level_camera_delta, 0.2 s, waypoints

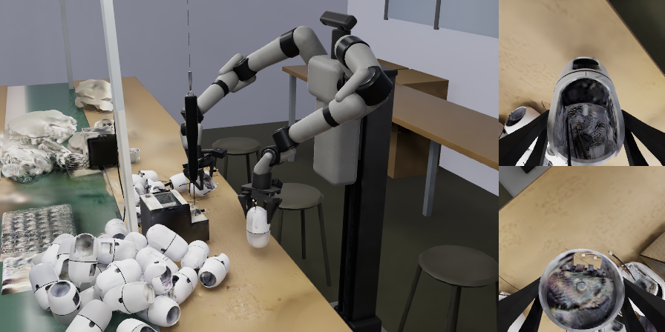R -150 747 1871, 30 94 -16, -33 -5 -94, 69. L 26 735 1575, -9 98 -18, 88 -1 -47, 68. Camera 857, 0 34 94, 100 0 0

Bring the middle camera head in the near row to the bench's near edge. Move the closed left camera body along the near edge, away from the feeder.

R514501489492510490490 L502497475500505501489
